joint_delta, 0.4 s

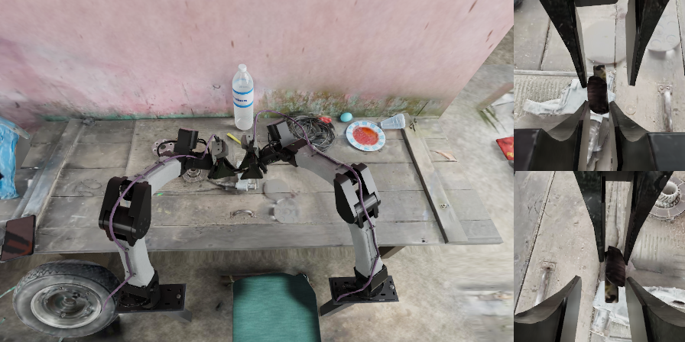R joints 31 125 99 -19 -59 -38, 384 43 136, -12 92 -37, 99 12 -4, 40. L joints -16 110 76 -12 63 43, 390 79 134, 5 -94 -34, -100 -5 0, 17. Camera -160 27 977, 54 -3 -84, -4 -100 1

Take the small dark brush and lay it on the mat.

R431360384439570479514 L548554605534435396483
